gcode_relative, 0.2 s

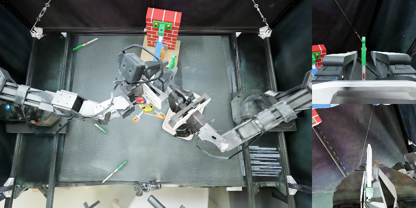R 15 -59 339, 76 63 -15, -54 75 39, 7. L 52 -54 406, 65 -75 -16, -71 -66 25, 24. Camera -165 -10 877, 23 -1 -97, -1 -100 1

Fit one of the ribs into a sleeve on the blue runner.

T1 G91 G1 X-0.9 Y0.5 Z-0.4 A0.0 B-0.2 C0.0 S0.0
T2 G91 G1 X0.3 Y-1.6 Z-3.4 A0.0 B0.0 C-0.2 S23.6
